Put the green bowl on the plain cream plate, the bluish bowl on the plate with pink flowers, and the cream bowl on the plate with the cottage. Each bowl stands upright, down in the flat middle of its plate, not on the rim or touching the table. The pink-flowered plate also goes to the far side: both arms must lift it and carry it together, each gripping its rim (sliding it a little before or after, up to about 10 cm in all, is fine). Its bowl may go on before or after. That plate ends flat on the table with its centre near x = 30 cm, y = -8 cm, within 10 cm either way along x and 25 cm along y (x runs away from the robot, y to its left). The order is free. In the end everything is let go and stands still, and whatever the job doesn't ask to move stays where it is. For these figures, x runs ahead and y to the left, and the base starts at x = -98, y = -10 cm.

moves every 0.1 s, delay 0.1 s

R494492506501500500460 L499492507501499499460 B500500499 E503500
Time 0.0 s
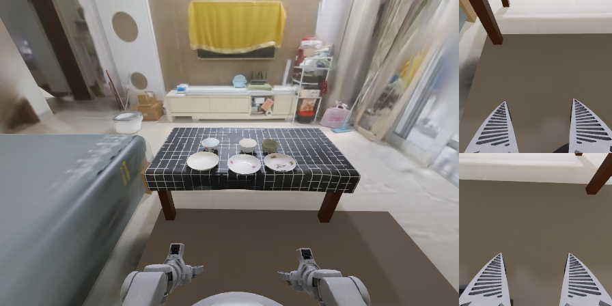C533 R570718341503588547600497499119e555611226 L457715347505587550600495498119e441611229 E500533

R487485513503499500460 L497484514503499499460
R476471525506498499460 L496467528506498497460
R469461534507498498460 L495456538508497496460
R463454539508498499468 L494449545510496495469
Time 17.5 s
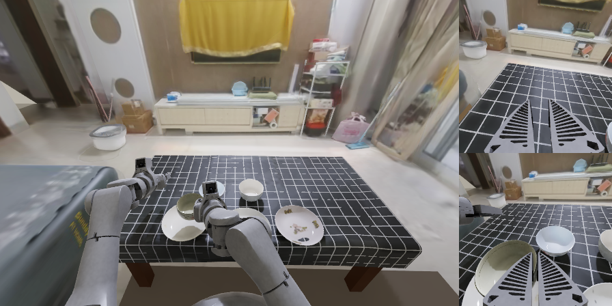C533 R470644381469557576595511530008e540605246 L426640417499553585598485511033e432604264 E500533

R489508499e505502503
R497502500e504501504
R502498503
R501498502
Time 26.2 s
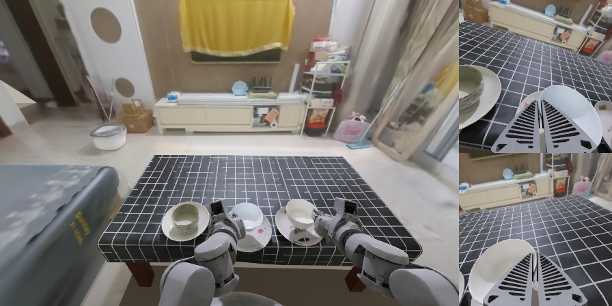C533 R585646370509556583598512482007e572606217 L504646365510560579595470510005e454608226 E500533

R496524497 L500524497
R496522498 L499524497
R496516499 L499519497
R496511499 L498514497
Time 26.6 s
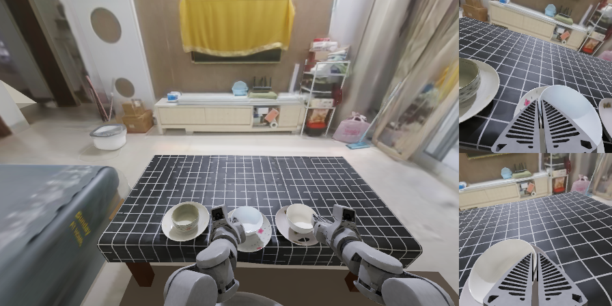C533 R585654369509556582597512481007e572605215 L504653365511560579595470510005e452608226 E500533

R496506499500499501527 L498508497499501501529
R496503499500499501527 L498505498499501501529
R496502499500500500519 L498505498500500501521
R496503499 L499504498
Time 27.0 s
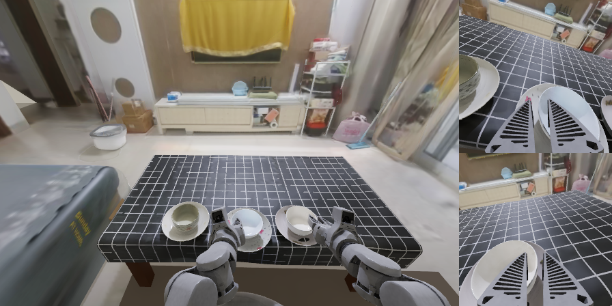C533 R585654369509556583597513482032e572605215 L504654365511560579595470510032e452608225 E500533

R496503499 L499505497
R499502499 L499505497
R499502500 L499504498
R499492495 L497492493
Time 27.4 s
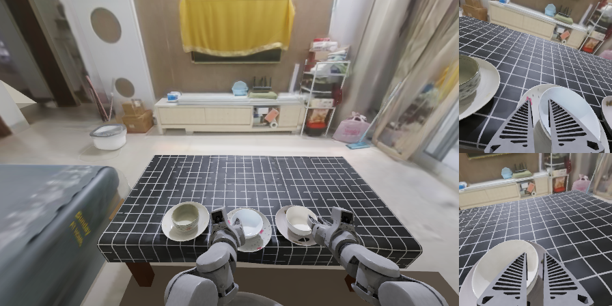C533 R584655369508556582598513482032e572605214 L504654364511560579595471510033e451608224 E500533

R500480491 L495481488
R496470485500500502495 L490474484499499497495
R492466481500501504495 L487475481499498493495
R470473479501504510500 L478493480499494485500
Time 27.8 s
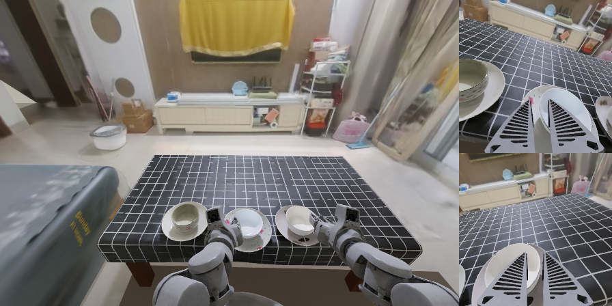C533 R582644364507556583597515481027e568603210 L500646359512561579594467511028e451606218 E500533

R450480478502506516500 L474512479498492478500
R438493477501507521500 L477516482498492481500
R439501477499508522500 L484512487499494486500
R444518478497506521500e459479477 L493506493500497492500e493494488
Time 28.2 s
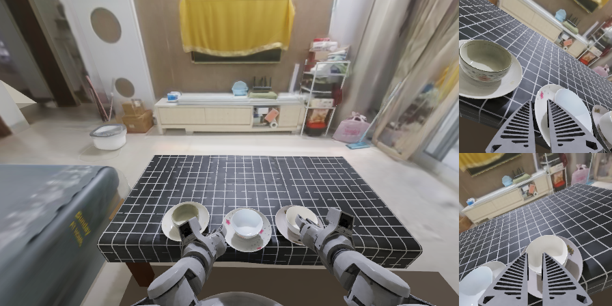C533 R558640355500556583588539473027e555599202 L491650352520558579581445520028e449602206 E500533

R451530481497505519500 L497503497e492498497
R466531485497504513500
R479524490498503508500
R490511496499501504500e503498496
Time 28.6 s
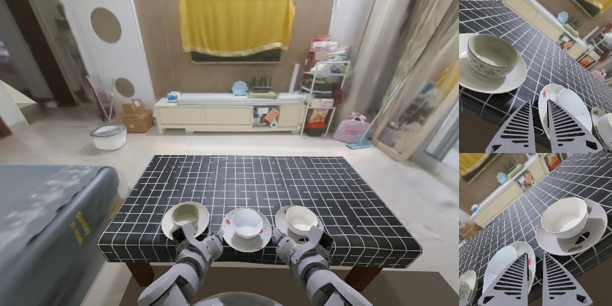C533 R543651349493558581577555467027e545593196 L490651352520558579580443521028e448601203 E500533

R497504498e506501499
hold
hold
hold
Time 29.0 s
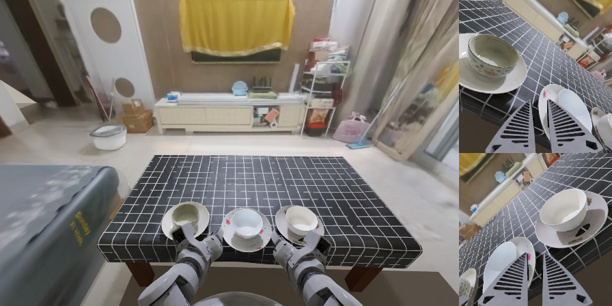C533 R543652349493559581576555467027e545593197 L490651352520557579579443521028e448601204 E500533

hold
R495508508 L505509506
R492517515 L510519512
R491519518 L511521516
R491518519 L510519517
R493512514e507509513 L507512513
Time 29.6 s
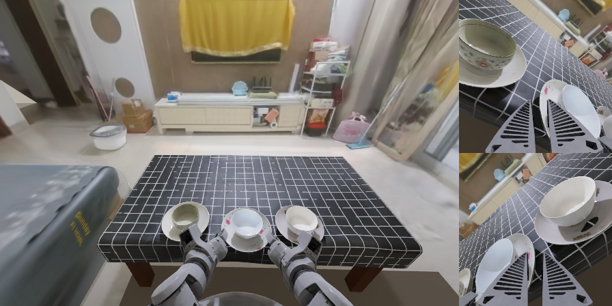C533 R539660354492559580576555467027e545596201 L495660356520558579579443521028e449603208 E500533

R496507511e509508508 L504507510
R500503506500500499472 L502502506500500501473
R500500502500500500472 L501499503500500501473
R499499501500500500493 L500499502500500500492e496501502
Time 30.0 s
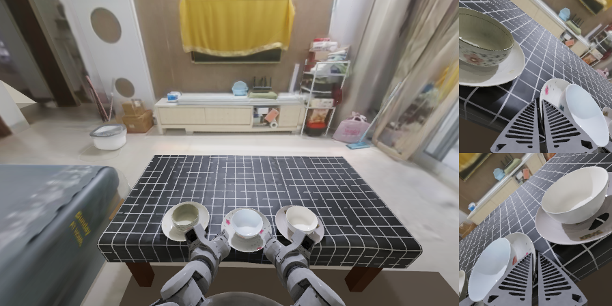C533 R538662357493559581576555467006e546598203 L496662358520558579579443522005e449604211 E500533

R499499501500500500494 Le495501502
R500499500500500500494
R500499500500500500494
R500493502 L500492502
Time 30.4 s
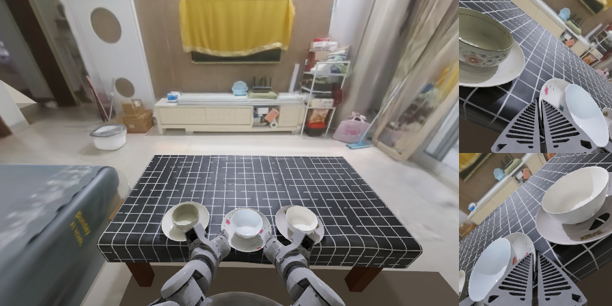C533 R538662357493559581576555467006e546598204 L496662358520558579579443522005e449604212 E500533

R500486503 L499485503
R500474507 L500473507
R500466509 L501465509
R501469509e503504506 L501468509
